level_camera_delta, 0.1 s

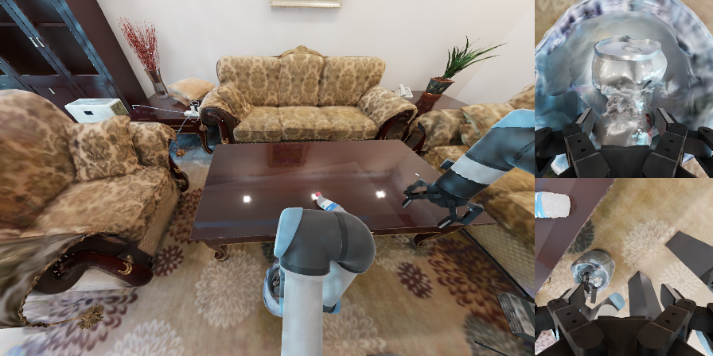R 479 420 250, -14 98 -13, 68 0 -73, 85. L 99 999 185, 0 100 0, -84 0 -54, 69. Camera 1285, 1 72 69, 100 -1 0

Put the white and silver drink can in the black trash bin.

R500500500500500500499 L501515502500500500499
